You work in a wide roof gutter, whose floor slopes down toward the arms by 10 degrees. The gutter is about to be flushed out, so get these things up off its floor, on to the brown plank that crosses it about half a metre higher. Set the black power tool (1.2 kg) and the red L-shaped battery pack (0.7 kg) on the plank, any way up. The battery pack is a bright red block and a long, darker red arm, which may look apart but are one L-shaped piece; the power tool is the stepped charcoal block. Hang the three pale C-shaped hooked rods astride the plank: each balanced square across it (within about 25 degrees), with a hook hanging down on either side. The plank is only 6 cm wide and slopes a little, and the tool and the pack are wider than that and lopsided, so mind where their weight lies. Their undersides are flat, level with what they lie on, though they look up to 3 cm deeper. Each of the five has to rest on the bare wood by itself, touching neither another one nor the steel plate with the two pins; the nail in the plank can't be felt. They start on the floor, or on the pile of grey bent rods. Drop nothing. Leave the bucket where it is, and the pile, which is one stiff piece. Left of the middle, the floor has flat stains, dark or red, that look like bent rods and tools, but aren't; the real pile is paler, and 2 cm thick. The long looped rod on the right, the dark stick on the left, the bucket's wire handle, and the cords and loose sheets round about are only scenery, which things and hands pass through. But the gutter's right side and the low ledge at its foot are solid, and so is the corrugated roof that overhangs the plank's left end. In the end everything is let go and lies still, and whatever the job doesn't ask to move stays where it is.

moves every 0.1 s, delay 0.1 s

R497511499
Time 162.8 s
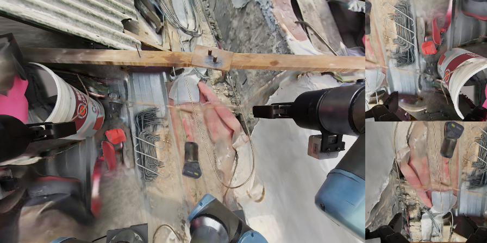C567 R565595302492588547401498488088 L429595286492589545401498487088

R494521498499500500500
R487542495497501500500
R483555493495502501500
R478569491493502501500
R478572491492502501500
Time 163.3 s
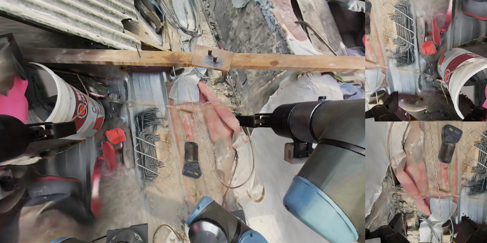C567 R559614300492590542401496490088 L429595286492589545401498487088

R476575491491503501500
R477576491490504501500
R476576491489504501500
R477575491488504501500
R477575490488504501500
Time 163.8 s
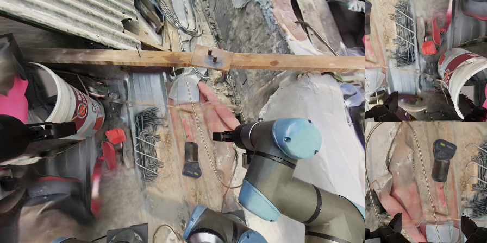C567 R548648296493596527400494496088 L429595286492589545401498487088

R477575490488504501500
R477576490488504500500
R477576491488504500500
R478576491488504500500
R478576491489503500500
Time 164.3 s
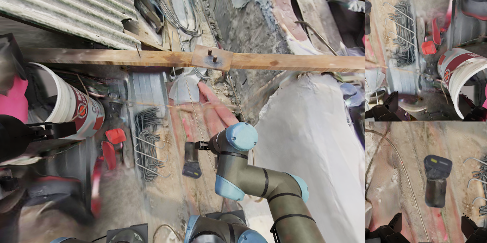C567 R538681292494599510400493504088 L429595286492589545401498487088

R479576491490503500500
R480575491491503499500
R484567492493503500500
R487559493495502500500
R493543496497501500500
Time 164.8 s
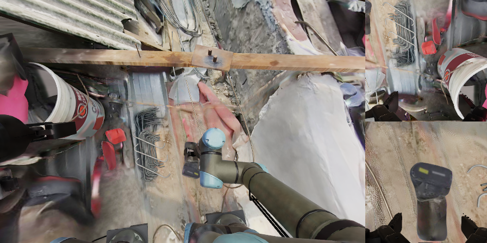C567 R530713289494600498401494509088 L429595286492589545401498487088

R495533497
R498516499
R499507500
hold
hold
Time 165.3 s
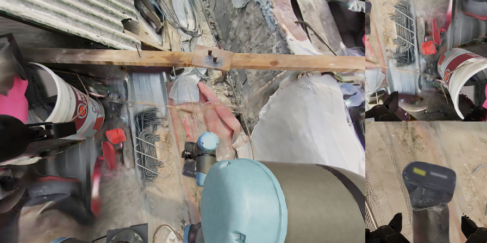C567 R529721288494600496401495509088 L429595286492589545401498487088

R499510499
R497519498
R496534497
R496541497
R498542497
R498536498
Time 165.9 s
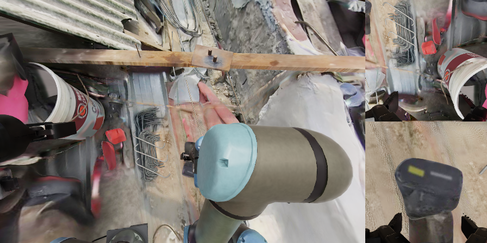C567 R528735287494600496401495509088 L429595286492589545401498487088

R498524499
R498517499
R499507500
R500504500
hold
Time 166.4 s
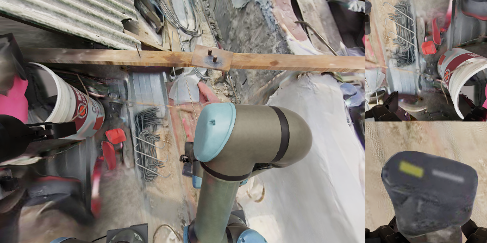C567 R528742287494600496401495509088 L429595286492589545401498487088

hold
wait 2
R500499501500501500460
R500498500500501500460
R500498500500500500460
R500497500500500500460
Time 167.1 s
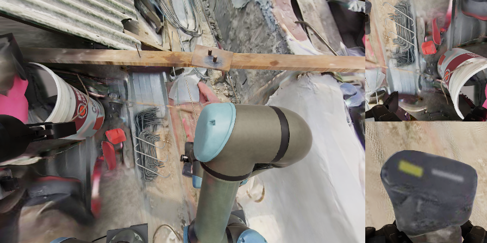C567 R527742287494600496401495510080 L429595286492589545401498487088

R501487498500500500460
R501476497500500500460
R506461502500502500490
R510455508500505500490
R516441515501510500490
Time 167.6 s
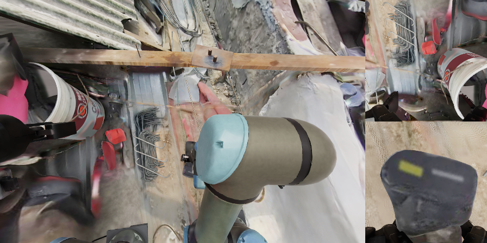C567 R529730287494600495401495512080 L429595286492589545401498487088

R518434517501514500490
R520426520502517500490
R520426520501519500490
R520426521501521500490
R521426521501523500490
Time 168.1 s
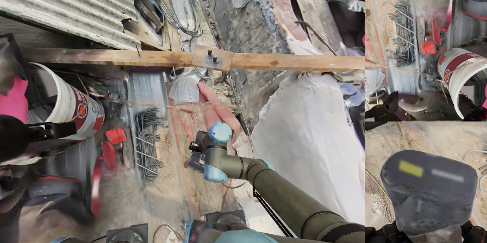C567 R537699295493600497407495537080 L429595286492589545401498487088

R521426521501525500490
R521426521501526500490
R520426522500526500490
R521427521501527500490
R521426521501527501490
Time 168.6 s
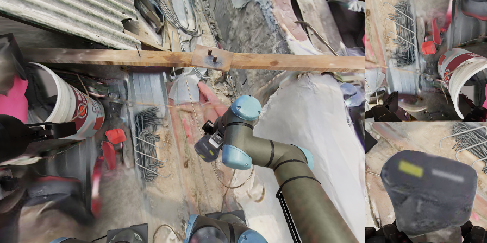C567 R547667304493600500429495570080 L429595286492589545401498487088

R521426521501528501490
R520425521500527502490
R519426521500527501490
R521427522500525501490
R523428524501525501490
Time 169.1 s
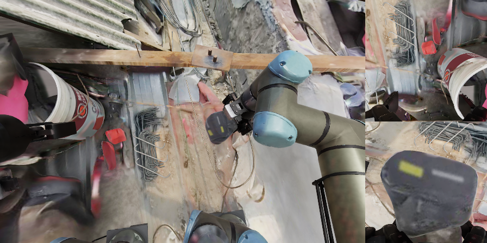C567 R556634313492600504464494593080 L429595286492589545401498487088

R528432528500523502490
R530435531500522502490
R533440535500519502490
R534443535500517501490
R532452533500513501490
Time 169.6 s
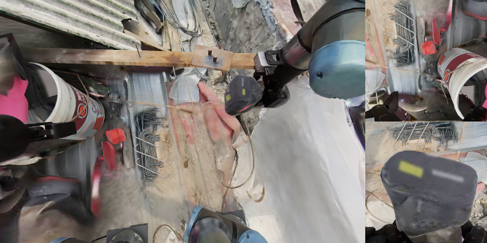C567 R569605327491599506496493600080 L429595286492589545401498487088

R528459529500510501490
R520471522500506500490
R514477518501504500490
R506489509
R502495504
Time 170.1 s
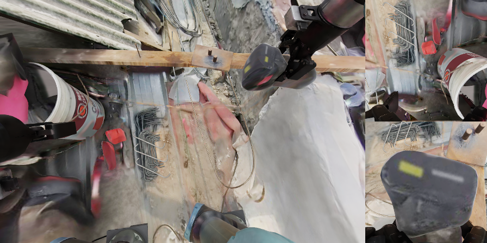C567 R578592337491599508506493600080 L429595286492589545401498487088

hold
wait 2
R501496514
R502493527
R503492549
R504495558
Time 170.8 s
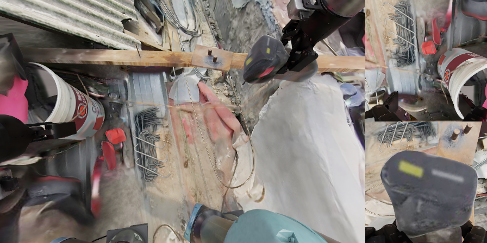C567 R579591345491599508507493600080 L429595286492589545401498487088

R505507555
R505518541
R504524521
R503520511
R501515502
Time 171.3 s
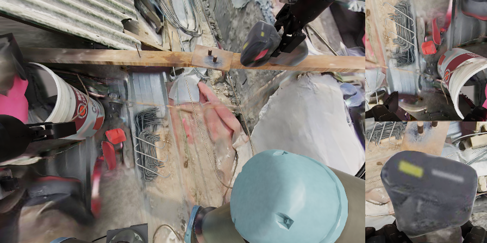C567 R581597361491599508507493600080 L429595286492589545401498487088

R501510500
R501503500
hold
hold
hold
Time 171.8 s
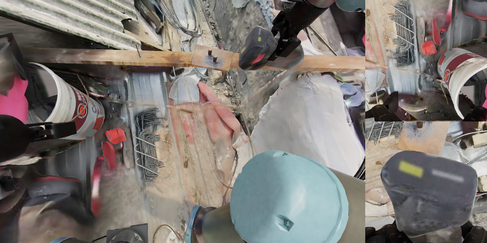C567 R581600362491599508507493600080 L429595286492589545401498487088

R501486499500501500514
R502474498500501500508
R503461497500501500508
R503461496
R487468494499501500500
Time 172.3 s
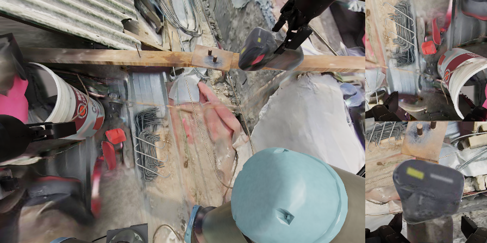C567 R582587361491599508508492599087 L429595286492589545401498487088

R471476491499502500500
R446484486499505501500
R434482481500506501500
R423492478500508501500
R422500477499509500500
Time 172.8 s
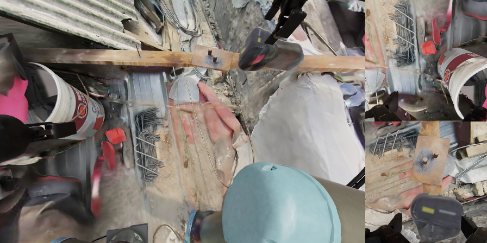C567 R560578354491599509515492599087 L429595286492589545401498487088

R424515477499510500500
R426523476499511500500
R431536476500511501500
R434542477500512501500
R439550478499513501500
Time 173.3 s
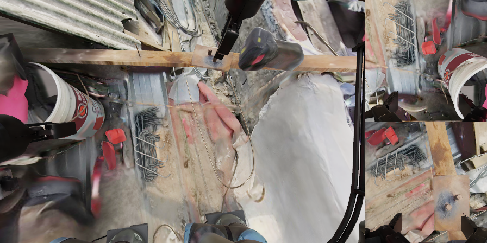C567 R528589344492599510531493595087 L429595286492589545401498487088

R441553478499514501500
R445557478499514501500
R447559478500514501500
R449561479499515501500
R449562479499515501500
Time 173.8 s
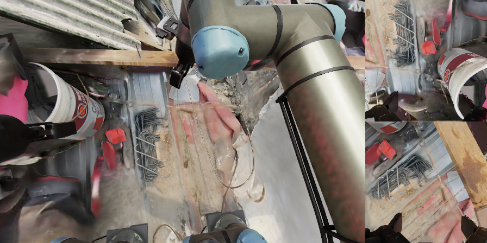C567 R503614335493599512552494585087 L429595286492589545401498487088

R449562480499515501500
R449563480500515500500
R448562480500516501500
R447561479499516501500
R445560478499515501500
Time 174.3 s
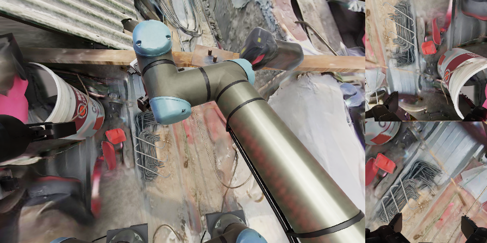C567 R480640327494599514571495570087 L429595286492589545401498487088

R445559478499515501500
R445559478500514501500
R446559479499514501500
R445560478499513501500
R445560478499513501500
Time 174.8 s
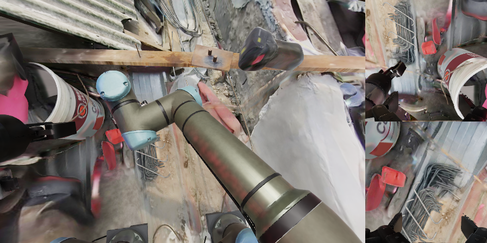C567 R455665318495599515585497552087 L429595286492589545401498487088

R445559478500513501500
R445559478500512500500
R445558479500511501500
R445558479500510501500
R446558479500509501500
